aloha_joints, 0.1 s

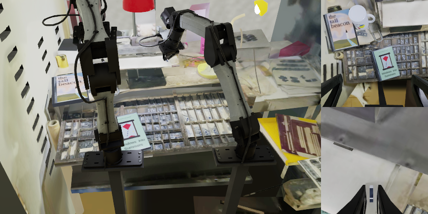R joints 26 132 128 -60 -2 0, 495 14 145, 38 22 -90, 45 -89 -3, 18. L joints 13 76 98 -84 6 12, 270 275 315, 48 0 -88, 0 -100 0, 98. Camera -675 101 756, 79 -4 -61, -5 -100 0
[0.230, 1.320, 1.710, -1.470, 0.106, 0.205, 1.00, 0.449, 2.309, 2.241, -1.051, -0.028, -0.002, 0.18]

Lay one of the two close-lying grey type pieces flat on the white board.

[0.230, 1.320, 1.710, -1.470, 0.106, 0.205, 1.00, 0.444, 2.247, 2.307, -1.095, -0.029, -0.004, 0.20]
